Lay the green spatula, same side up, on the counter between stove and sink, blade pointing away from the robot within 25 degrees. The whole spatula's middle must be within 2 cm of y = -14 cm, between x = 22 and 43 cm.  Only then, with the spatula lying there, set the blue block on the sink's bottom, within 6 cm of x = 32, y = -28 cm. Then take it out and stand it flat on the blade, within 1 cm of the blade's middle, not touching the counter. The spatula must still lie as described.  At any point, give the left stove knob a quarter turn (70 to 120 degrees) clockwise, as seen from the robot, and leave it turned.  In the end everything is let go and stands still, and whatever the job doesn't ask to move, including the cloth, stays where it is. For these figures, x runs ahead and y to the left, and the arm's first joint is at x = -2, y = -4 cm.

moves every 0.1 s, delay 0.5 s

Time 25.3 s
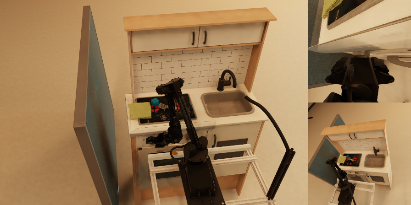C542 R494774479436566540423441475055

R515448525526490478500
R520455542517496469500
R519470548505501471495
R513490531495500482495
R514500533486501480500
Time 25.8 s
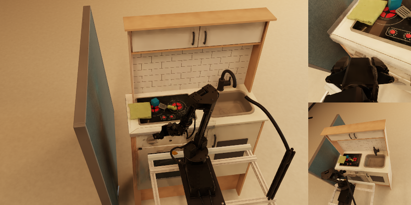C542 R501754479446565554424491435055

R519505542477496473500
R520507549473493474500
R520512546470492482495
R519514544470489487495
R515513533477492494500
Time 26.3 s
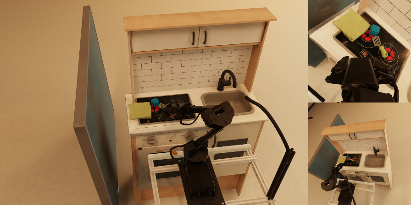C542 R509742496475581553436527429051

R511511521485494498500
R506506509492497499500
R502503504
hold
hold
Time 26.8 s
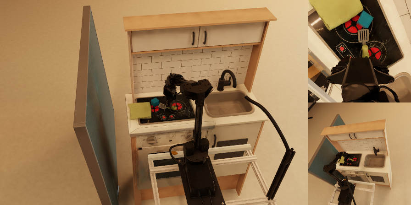C542 R517745518500600509459508409047

hold
hold
R500511500
R499521500
R500525500
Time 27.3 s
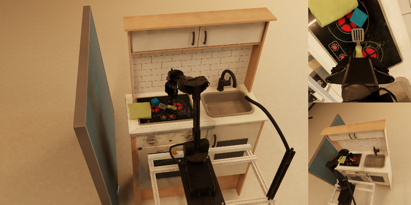C542 R518747520501600503461503408047

R500523499
R499518499
R500514499
R499509500500500501460
R499504500500500501460
R500501500500500500468
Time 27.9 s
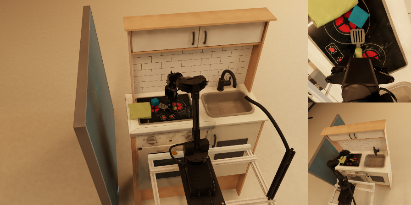C542 R518754520501600501461501408047

R501501500500499500479
R500501500501499500479
R500501500501500500479
R500487500
R500473499
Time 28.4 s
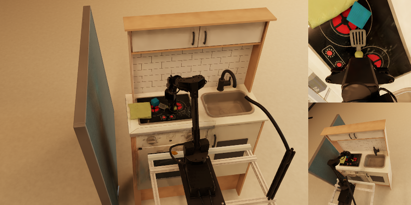C542 R518757520500600500461500408021

R500470499
R500471501
R501483501
R501493501
R501497500
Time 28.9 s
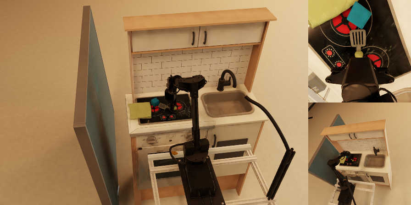C542 R518755519500600499462500408021

R501498500
R501498500
R501497500
R501498500
R501498501
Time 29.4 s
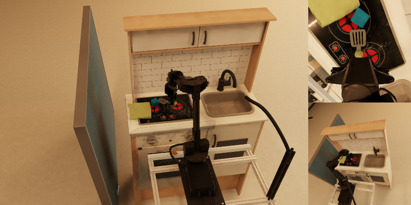C542 R518748520500600501462501408021

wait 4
R509500500500508500490
R520500501500517501490
R534500502501528501490
R545500503502536501490
R550502501502539501490
R551501502503540501490
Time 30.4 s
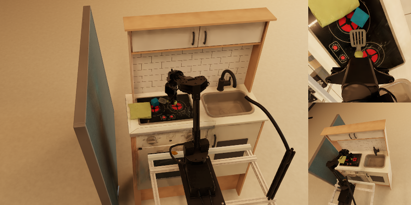C542 R519748520500600501459501409021

R549507502502540501490
R547512502501539502490
R531524501498528501490
R513535501496517502490
R502530501497508501490
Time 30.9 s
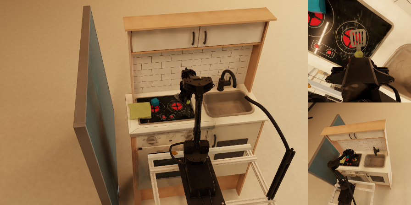C542 R537747521500600502418502443021

R499521500498502501490
R499510500
R498505500
R497503501
R497503501
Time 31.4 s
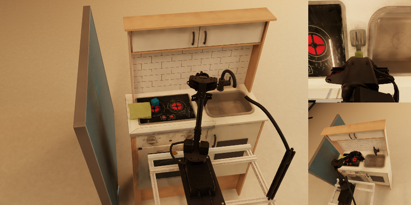C542 R553757521501600500401501490021

R498503500
R498503501
R498503500
R498502500
hold
hold
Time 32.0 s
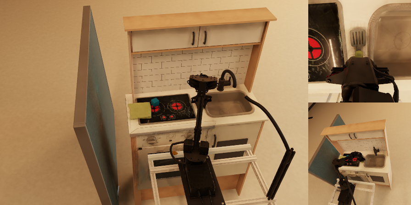C542 R553758521501600501401501490021

hold
R500500500500500500514
R500500501500500500513
R500500500500500500511
hold
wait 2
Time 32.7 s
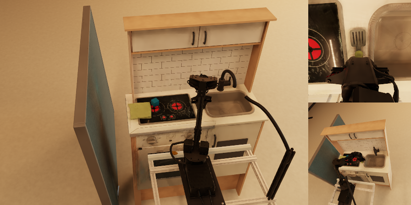C542 R553758521500600501400500490022

hold
R500488500503502499505
R499476500505503499505
R489463500507501499515
R478455501508498499513
R457470503502491500507
R443488505497486500500
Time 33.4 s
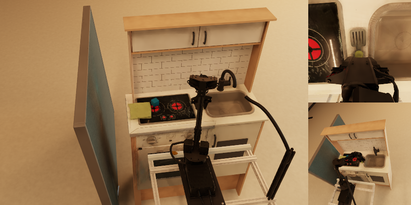C542 R552758521500600501400500491035

R436498506495484500500
R434500506494484500500
R435500506495485499500
R436500506496486499500
R440500504497487499500
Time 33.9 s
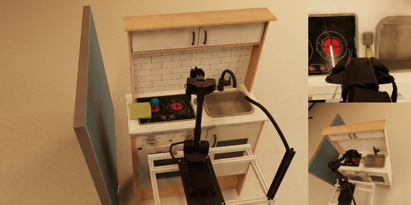C542 R539744523500600509401501485049

R445500504498489499500
R459501502499492499500
R474501501499495498500
R488501499
R496500500
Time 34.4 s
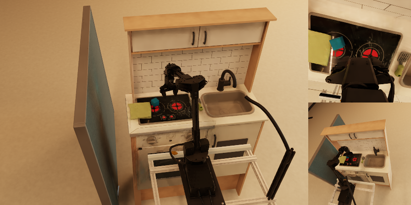C542 R509743527498600503407499463049

hold
hold
hold
hold
hold
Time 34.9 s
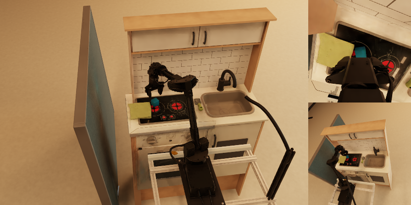C542 R496743528498600502410499456049

hold
R500509500500493500500
R501517500500485500500
R501523500500487499500
R500525500501493500500
R500521500500496500500
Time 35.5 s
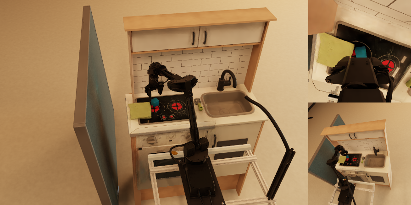C542 R496743528498600501410499456049

R500516499
R500509501501498500460
R500505500500498500460
R500501500501498500464
R500501500501498500470
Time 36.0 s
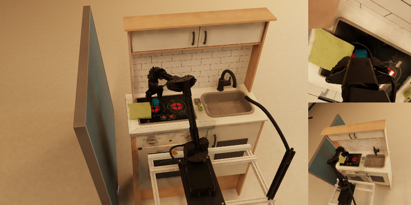C542 R497752528499600500417499445049

R500501501501499500471
R500501501501499501471
R500487500
R500474499
R501470500
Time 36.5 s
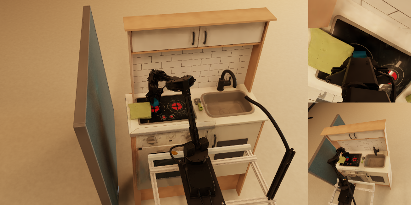C542 R497754528499600500417499444030

R500470501
R500482501
R500491500
R501496500
R500496500
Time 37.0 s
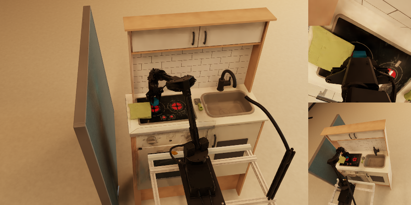C542 R497749528499600500418499443030

R501497500
R501496501
R500497500
hold
hold
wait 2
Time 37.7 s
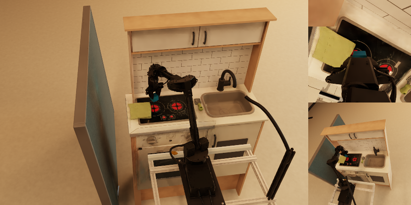C542 R496745528498600501418499443030

R515500500500502500490
R529500501500505500490
R548500501500508500490
R566502501500511500490
R573501502501513500490
R573500502501513500490
R572501501501513500490
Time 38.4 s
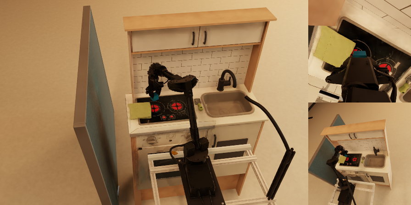C542 R499743527498600501418499443030

R572501500500514500490
R574502500500514500490
R574502499500513500490
R573503499500513499490
R573506499500514499490
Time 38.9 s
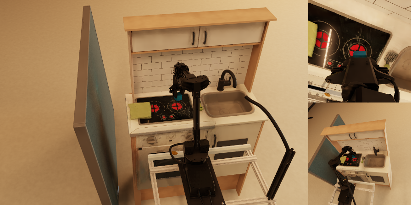C542 R532744527499600500409499458030

R562526499499512500490
R552544498499509501490
R529559497498505501490
R512562498
R502548498
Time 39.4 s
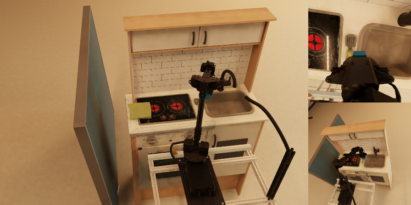C542 R566743528501600503403501477030

R499535497
R500522499
R500516500
R500511500500500501524
R500507499500499501524
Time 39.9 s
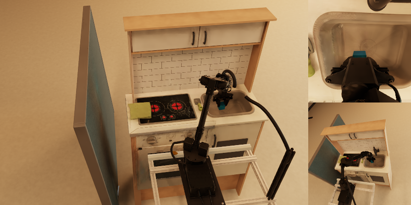C542 R580766527501600501401501485030

R500503500500500500520
R499503500
R500504499
R500504499
R500503500
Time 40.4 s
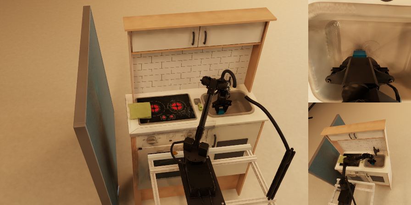C542 R580771527501600501401501484049

hold
hold
hold
hold
R500500500500500500460
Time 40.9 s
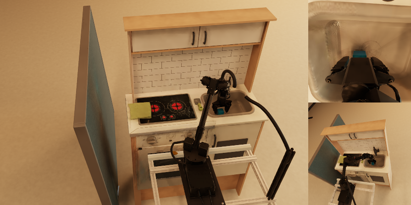C542 R580772527501600501401501484052

R500500500500500500460
R500500500500500500461
R500500500500500500471
R500499500500500500471
R500500500500500500471
R500484500
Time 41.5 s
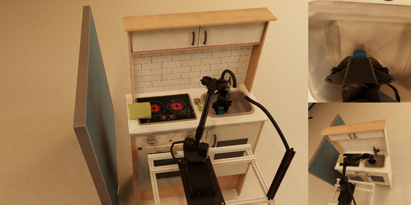C542 R580772527501600501401501484030

R499469499
R496449500
R491437500
R491447501
R491463502
R494481501
R496492501
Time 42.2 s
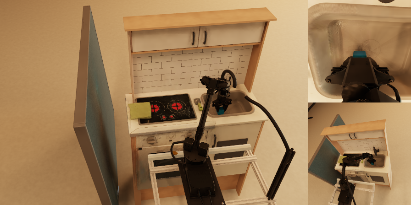C542 R579764526499600499401499484030

R499496500
R499497501
R498496500
R498497500
R499498501
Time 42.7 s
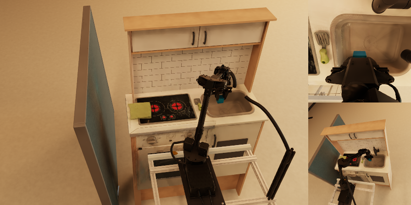C542 R577749527500600501401500484030

hold
hold
hold
hold
R491499501502500500490
R482498504503500501490
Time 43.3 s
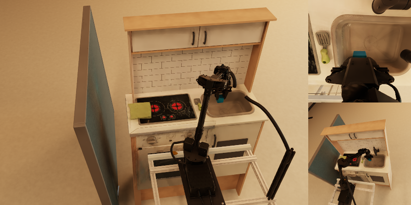C542 R576748527500600501401500484030

R470497506504499501490
R463498507505499501490
R456498509507499502490
R453496510508498502490
R461505508506498501490
R470515507505499501490
R484521503
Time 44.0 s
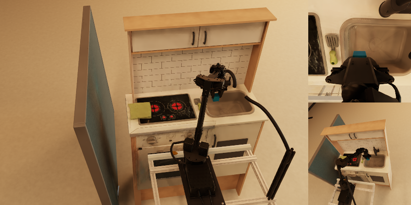C542 R567747529500600504401501485030

R495522500
R500519499
R500516499
R500509500
R500506499
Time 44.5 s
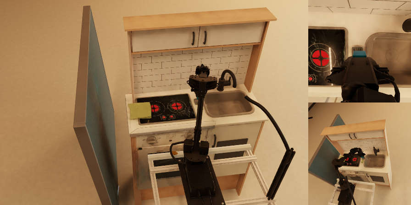C542 R552748533499599515401501483030

R499504500
R500504500
R500504500
R500504500
R500503499
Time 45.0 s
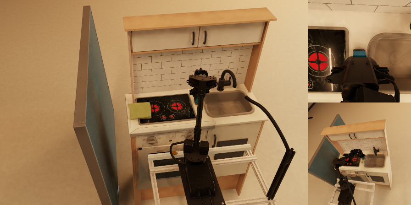C542 R551753533499599515401501484030

hold
hold
hold
hold
hold
R500500500500500500516
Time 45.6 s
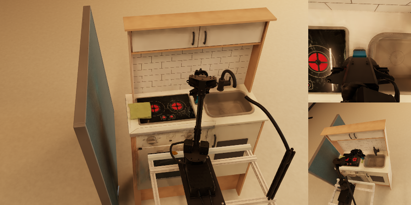C542 R551754533498599515401501484030

R500501500500500500516
R500501500500500500513
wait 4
R501484499500500500509
R501469499500500500509
R523462497500500499508
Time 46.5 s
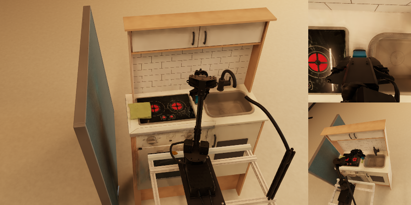C542 R551754533498599515401501484044

R544459496
R545472494
R537483495501503499500
R517491497
R507495499
R501497499
R500497499
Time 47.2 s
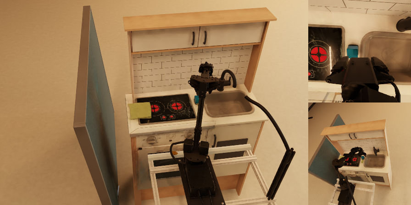C542 R561741531499599515401501484055

R500497499
hold
R500497500
hold
hold
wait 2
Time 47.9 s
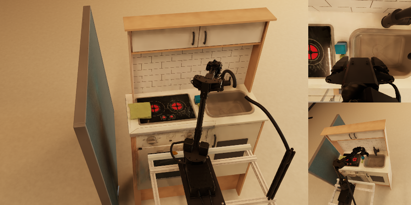C542 R565740531499599515401501485055

hold
hold
hold
hold
hold
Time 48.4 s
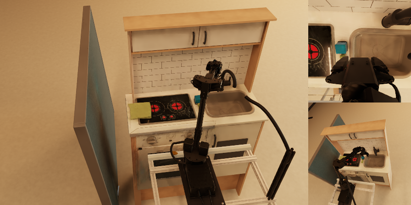C542 R565739531499599515401501484055

hold
hold
hold
hold
hold
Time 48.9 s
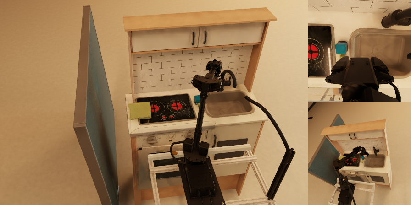C542 R565739531499599515401501484055

done
